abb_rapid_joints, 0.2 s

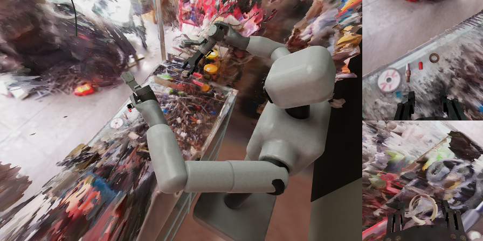R joints 70 59 -60 -76 36 44 58, 564 -265 106, 41 52 -75, 79 -61 1, 63. L joints -104 34 102 -76 -121 44 24, 639 111 138, 61 -27 -74, -40 -92 0, 42. Camera 121 545 865, 30 -51 -80, -86 -51 0
T_ROB_R: MoveAbsJ [69.9,58.6,-59.9,-76.4,35.9,44.4,57.8], vmax, fine, tool0;
T_ROB_R: g_MoveTo 63.0;
T_ROB_L: MoveAbsJ [-103.8,33.6,102.1,-75.9,-120.6,43.9,23.9], vmax, fine, tool0;
T_ROB_L: g_MoveTo 42.2;

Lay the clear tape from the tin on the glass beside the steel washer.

T_ROB_R: MoveAbsJ [69.0,58.4,-59.9,-76.1,36.1,43.7,57.3], vmax, fine, tool0;
T_ROB_R: g_MoveTo 62.7;
T_ROB_L: g_MoveTo 43.0;
